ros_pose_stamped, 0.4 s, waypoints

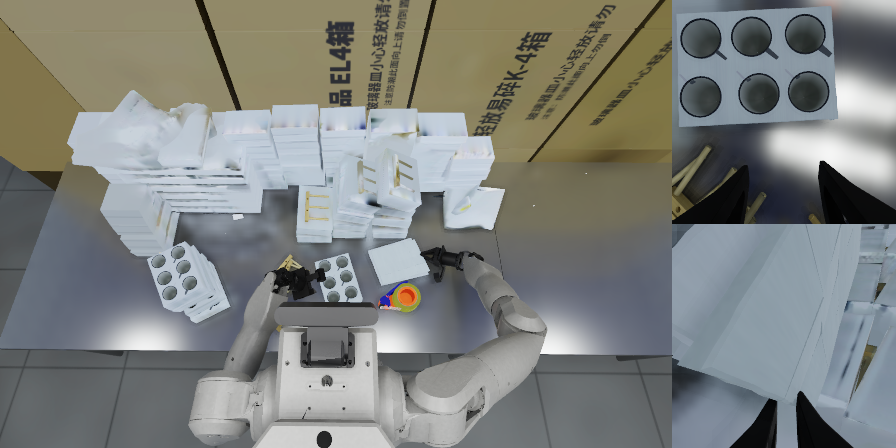R 555 -372 41, 34 83 -45, 16 42 89, 12. L 378 85 180, 12 -45 -89, -97 -24 -1, 45. Camera 31 -24 1501, 41 1 -91, 1 -100 -1
right_pose: {position: {x: 0.5549, y: -0.3721, z: 0.0414}, orientation: {x: 0.159, y: 0.836, z: 0.515, w: 0.103}}
right_gripper: {position: 0.0115}
left_pose: {position: {x: 0.3781, y: 0.0850, z: 0.1796}, orientation: {x: 0.765, y: -0.599, z: 0.190, w: 0.142}}
left_gripper: {position: 0.0447}

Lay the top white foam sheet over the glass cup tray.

right_pose: {position: {x: 0.5388, y: -0.3954, z: 0.0485}, orientation: {x: 0.205, y: 0.824, z: 0.511, w: 0.131}}
right_gripper: {position: 0.0000}
left_pose: {position: {x: 0.3782, y: 0.0850, z: 0.1797}, orientation: {x: 0.765, y: -0.599, z: 0.190, w: 0.142}}
left_gripper: {position: 0.0456}
